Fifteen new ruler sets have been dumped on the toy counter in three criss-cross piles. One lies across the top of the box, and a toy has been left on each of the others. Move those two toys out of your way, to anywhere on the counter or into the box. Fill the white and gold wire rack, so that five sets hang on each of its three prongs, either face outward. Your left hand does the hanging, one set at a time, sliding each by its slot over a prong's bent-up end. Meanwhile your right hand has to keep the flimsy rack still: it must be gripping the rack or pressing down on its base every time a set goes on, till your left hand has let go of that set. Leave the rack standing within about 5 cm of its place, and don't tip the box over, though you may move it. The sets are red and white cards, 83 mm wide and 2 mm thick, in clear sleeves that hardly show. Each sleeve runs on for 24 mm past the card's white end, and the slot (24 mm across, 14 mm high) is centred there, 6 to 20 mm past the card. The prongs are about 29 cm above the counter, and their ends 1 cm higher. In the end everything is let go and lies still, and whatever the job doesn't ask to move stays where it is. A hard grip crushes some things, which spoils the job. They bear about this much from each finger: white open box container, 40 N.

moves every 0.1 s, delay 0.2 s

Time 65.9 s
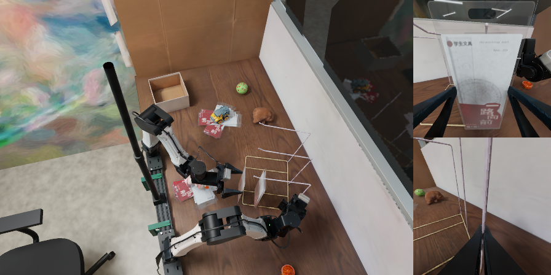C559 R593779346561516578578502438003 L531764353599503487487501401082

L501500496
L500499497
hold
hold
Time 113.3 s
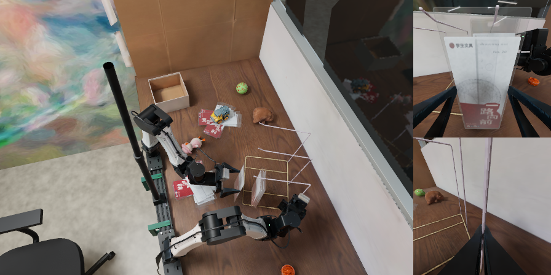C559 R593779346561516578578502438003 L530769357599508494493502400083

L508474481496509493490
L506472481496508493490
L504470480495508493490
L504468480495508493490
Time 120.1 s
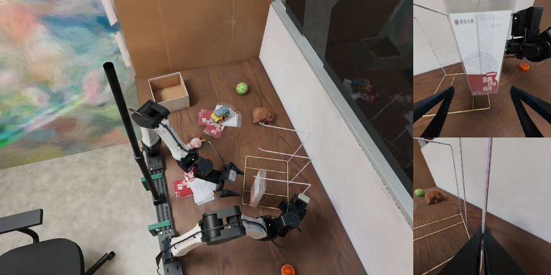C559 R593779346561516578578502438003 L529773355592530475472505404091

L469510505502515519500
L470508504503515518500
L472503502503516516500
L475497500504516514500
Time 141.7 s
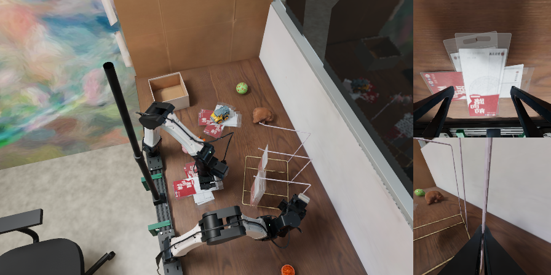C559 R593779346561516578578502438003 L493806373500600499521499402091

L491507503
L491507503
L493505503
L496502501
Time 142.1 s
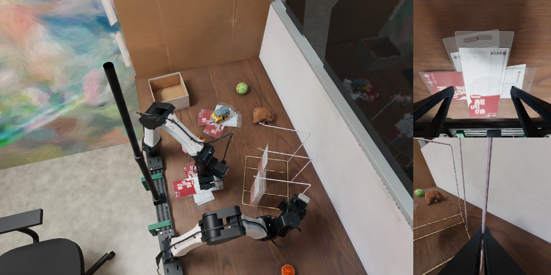C559 R593779346561516578578502438003 L492807374499600499521499402091

L498501499
hold
hold
hold
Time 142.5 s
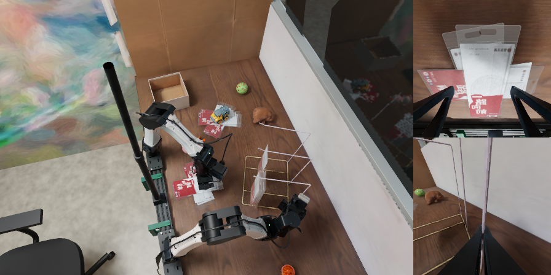C559 R593779346561516578578502438003 L490808374498600500521500402091

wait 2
L498503498
L496507496
L494510496501501500500
L494511497
L496510499
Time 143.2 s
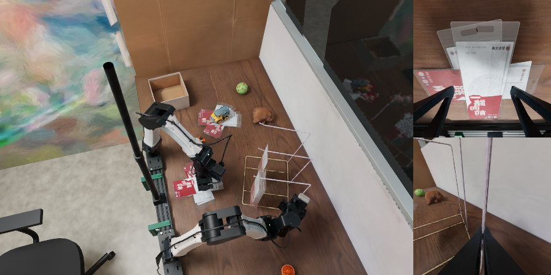C559 R593779346561516578578502438003 L489809373499600499520499402091

L498510501
L499510501
L499508502
L499509502
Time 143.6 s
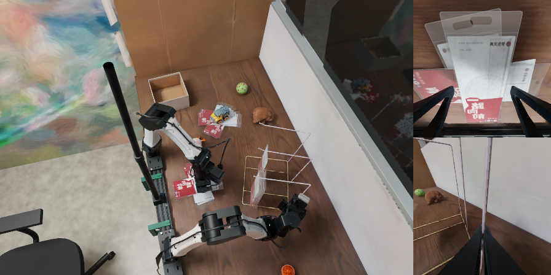C559 R593779346561516578578502438003 L489812372499600499520499402091

L500509502
L499508502
L499505503
L499504502
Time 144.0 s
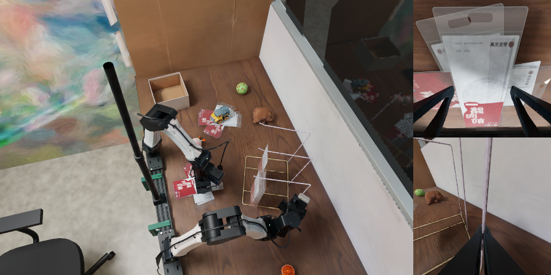C559 R593779346561516578578502438003 L489814372499600499520499402091

L499504502
L499504502
L499504502
L499503502
L499503502
L499503502
L499503502
L499503502
L499502502
L499502502
L499502502
L499502502
L499502502
L499502502
L500502502
L499502502501500501483
L499502502501500501483
L499502502501500501491
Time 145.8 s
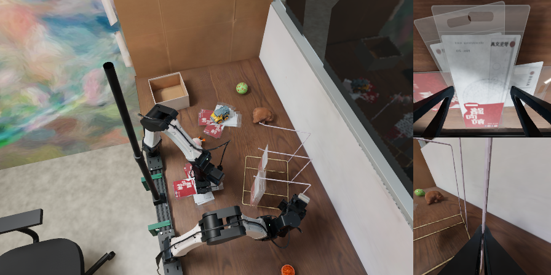C559 R593779346561516578578502438003 L489814372499600499520499402083

L499502502501500501491
L502494503501500501492
L506487504
L512475504
L518465501
L526454498498503490490
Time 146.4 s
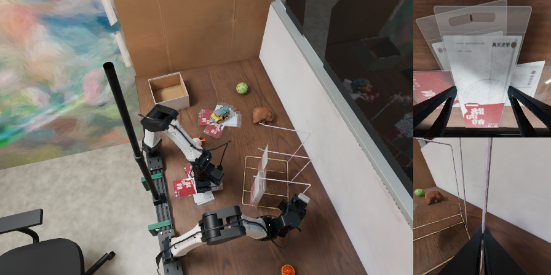C559 R593779346561516578578502438003 L487813373495600503520504402082

L527448497498505483490
L526443500499506477490
L530438500499507471490
L532441501499508469490
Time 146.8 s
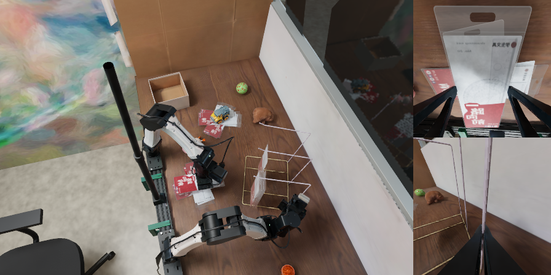C559 R593779346561516578578502438003 L491804375502600505519505402082

L530446502501508469490
L526454506502508470490
L523459509503507471490
L523460511504507472490
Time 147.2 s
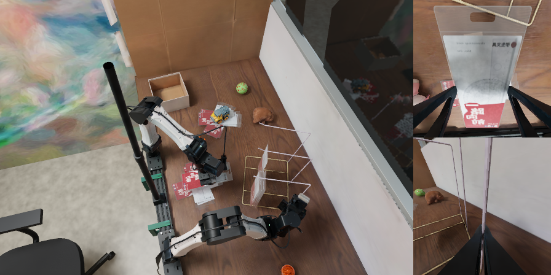C559 R593779346561516578578502438003 L501792374533595503512499401082

L523460511504507472490
L523461511504507472490
L522462511504507472490
L521463512504506473490
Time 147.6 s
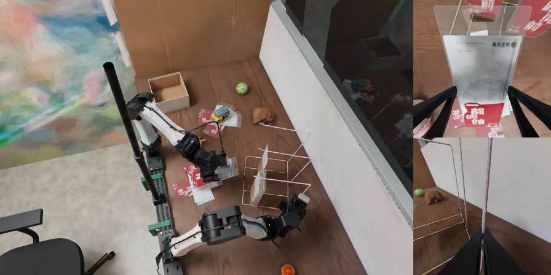C559 R593779346561516578578502438003 L509785376559581501506498400082

L521463513504506473490
L521464514504506473490
L521464516504505474490
L521466515504505474490
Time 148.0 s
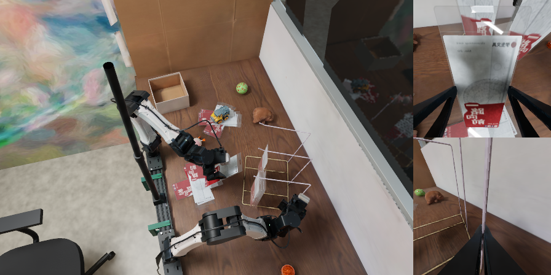C559 R593779346561516578578502438003 L516779376578563497499496400082

L521467513503505474490
L520469511503506475490
L521474509504506477490
L520482505504507480490
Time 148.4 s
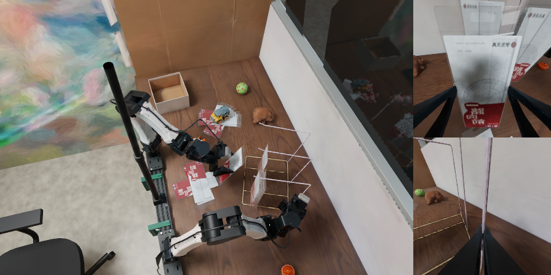C559 R593779346561516578578502438003 L525768379595531494495495400082

L517487503504507484490
L514488501504507487490
L510487500504506490490
L509487498503505493490
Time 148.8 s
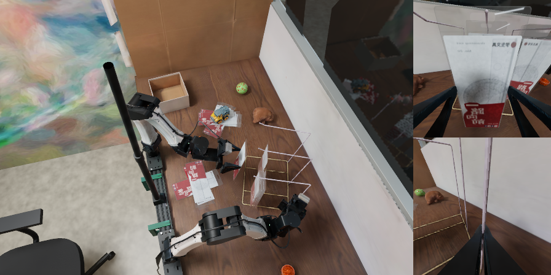C559 R593779346561516578578502438003 L532766381599513491492496400082

L508487498502504494490
L510485499501504494490
L511482499501503493490
L512479499500503492490
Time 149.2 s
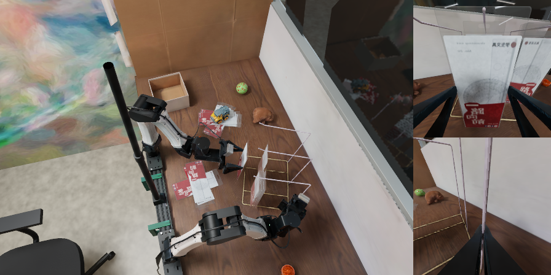C559 R593779346561516578578502438003 L534767381599509489489499401082

L512476498500503492490
L511474498500503493490
L509472498500503492490
L508472498500502492490
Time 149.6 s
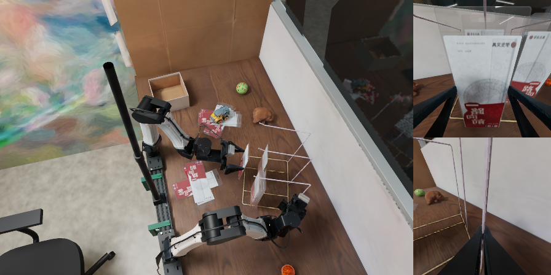C559 R593779346561516578578502438003 L536769381599509488488499401082

L507473499500502493490
L507474499500502493490
L507473499499502493490
L505477499499502494490
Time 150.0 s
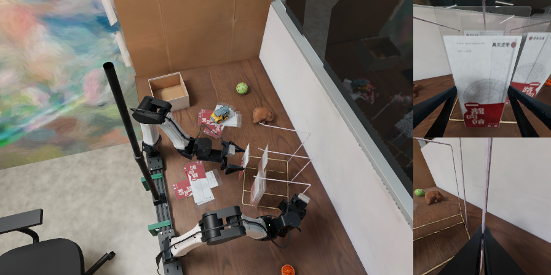C559 R593779346561516578578502438003 L536768381599507488488500401082

L502483499500501496490
L500487499500501497490
L499489500
L499494500
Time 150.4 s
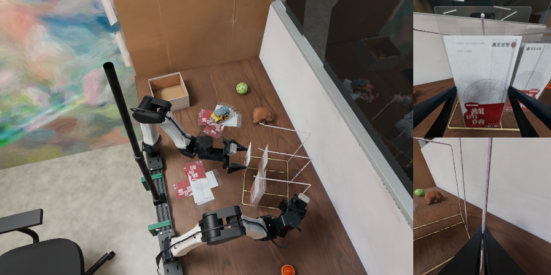C559 R593779346561516578578502438003 L538764381599504486486500401082

L500498501
hold
hold
hold
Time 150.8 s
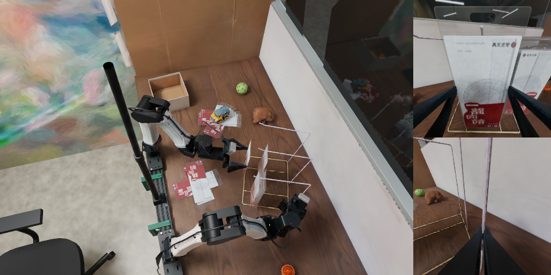C559 R593779346561516578578502438003 L538762381599502486486500401083

hold
L503500500
L506500499
L508501499
L509505498
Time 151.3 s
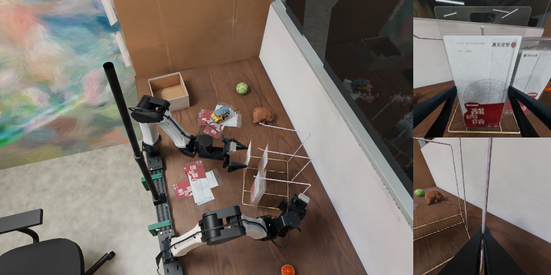C559 R593779346561516578578502438003 L539761381599501486486500401083

L510510498
L510513498500500503490
L507516498500500504490
L505516498500500504490
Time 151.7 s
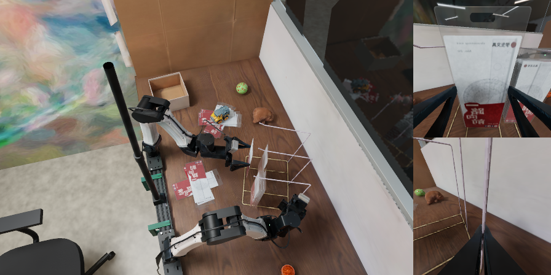C559 R593779346561516578578502438003 L541758380599499486486499401083

L503515499500501504490
L503515499500501504490
L503515499500500504490
L503515498500500503490
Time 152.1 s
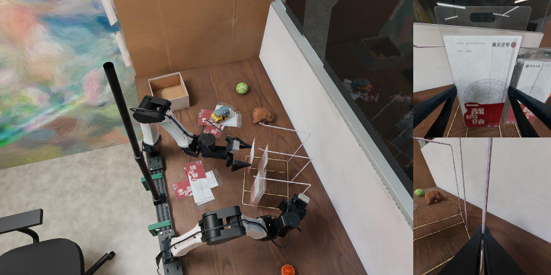C559 R593779346561516578578502438003 L542758381599499486486500401083

L502512498
L501506499
hold
hold
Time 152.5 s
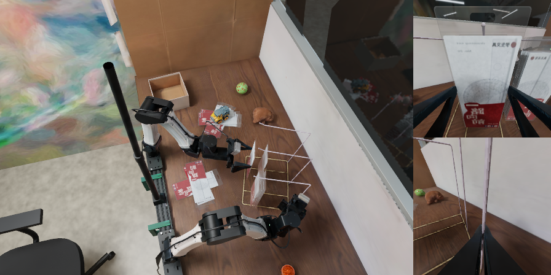C559 R593779346561516578578502438003 L542762380599502486486500401083

hold
hold
hold
hold
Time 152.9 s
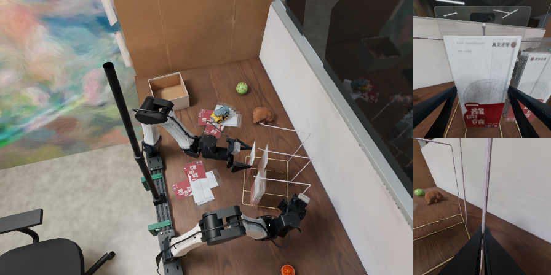C559 R593779346561516578578502438003 L542762380599502486486499401083

L501502499
L503502499
L505501499
L506499498
L506497498
L506499499
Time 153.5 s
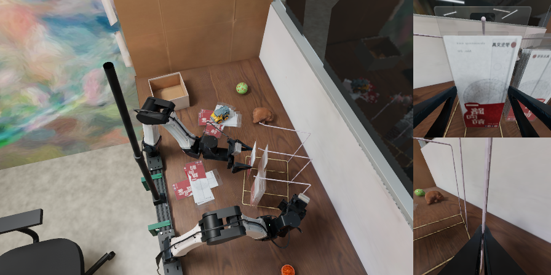C559 R593779346561516578578502438003 L543763380599502486486499401083

L508501499
L510504499
L512506499
L513507500
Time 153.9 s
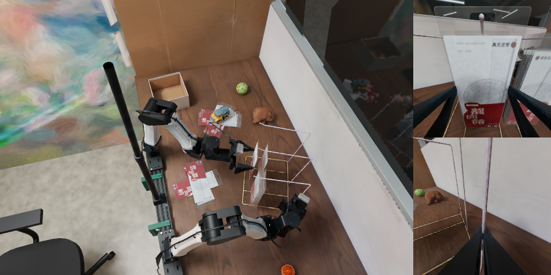C559 R593779346561516578578502438003 L546763379599502486486499401083

L514506501
L514505501
L512503501
L508501501
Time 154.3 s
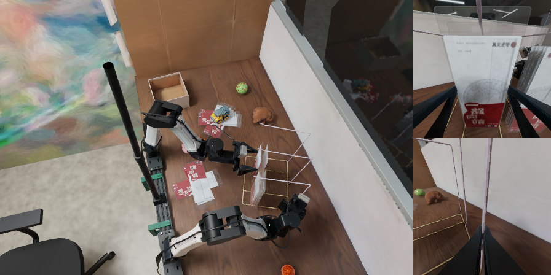C559 R593779346561516578578502438003 L550765378599502486486499401083

L507500502
L508501502
L510502502
L510503502
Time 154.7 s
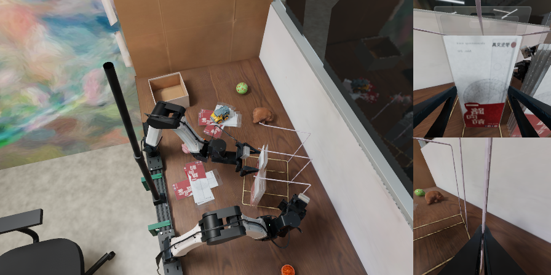C559 R593779346561516578578502438003 L552766378599502486486499401083

L507501502
L504500502
L502500503
L502501503
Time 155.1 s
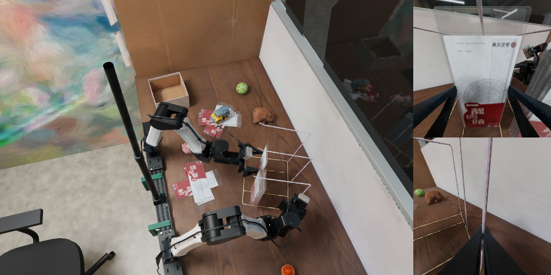C559 R593779346561516578578502438003 L554766377599502486486499401083

L502501503
L502501502
hold
hold
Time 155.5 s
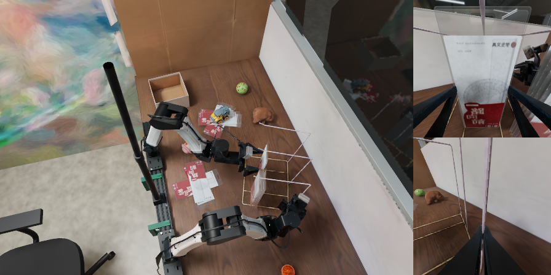C559 R593779346561516578578502438003 L555766378599501486486499401083

hold
hold
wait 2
L500500500500500500514
L500500500500500500510
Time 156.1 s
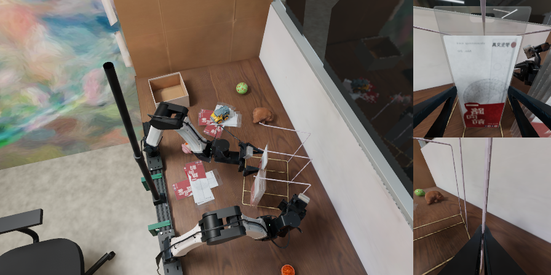C559 R593779346561516578578502438003 L555766378599502486486499401083

L500500500500500500507
hold
L491501501
L482501502
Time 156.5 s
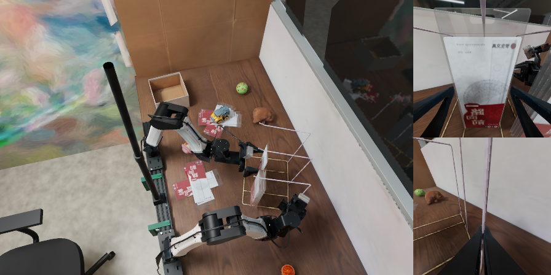C559 R593779346561516578578502438003 L555766378599502486486499401091

L469502504
L459498505
L459493502501505504500
L461496499502509510500
L464499495502513513500
